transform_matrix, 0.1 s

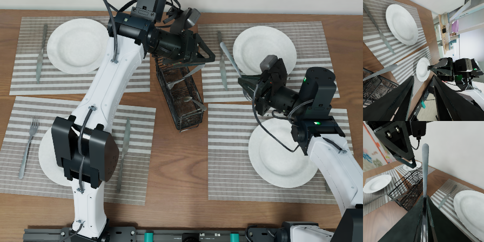R 385 -122 217, 60 74 -32, 75 -65 -11, 5. L 427 -21 252, 3 -85 -53, -30 -51 80, 37. Camera 28 50 907, 34 -2 -94, 1 -100 2
right matrix: 0.285 0.749 0.598 0.385 0.174 -0.654 0.736 -0.122 0.943 -0.106 -0.317 0.217; gripper: 0.005
left matrix: 0.955 -0.296 0.035 0.427 -0.129 -0.514 -0.848 -0.021 0.269 0.805 -0.529 0.252; gripper: 0.037

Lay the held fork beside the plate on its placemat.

right matrix: 0.338 0.720 0.605 0.389 0.195 -0.683 0.704 -0.136 0.921 -0.120 -0.372 0.201; gripper: 0.000
left matrix: 0.842 -0.524 0.124 0.429 -0.197 -0.514 -0.835 -0.003 0.502 0.679 -0.536 0.270; gripper: 0.038
